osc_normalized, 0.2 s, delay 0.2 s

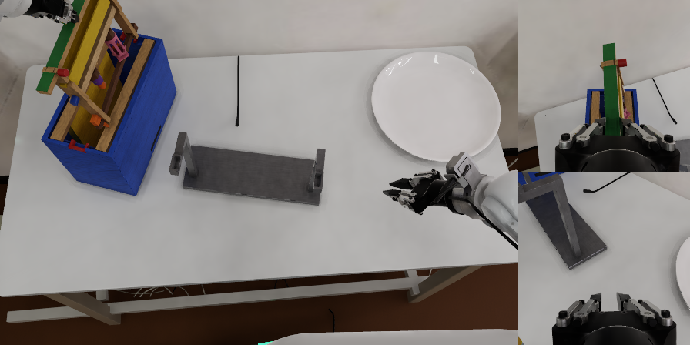R 494 -259 111, 40 45 -80, 73 -68 -2, 24. L 699 336 412, 48 -14 -87, -28 -96 0, 22. Camera 108 26 1081, 40 -1 -91, -2 -100 0

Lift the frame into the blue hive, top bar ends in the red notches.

[0.000, 0.000, 0.000, 0.000, 0.000, 0.000, 0.48, 0.000, 0.003, 0.002, 0.000, 0.000, 0.000, 1.00]
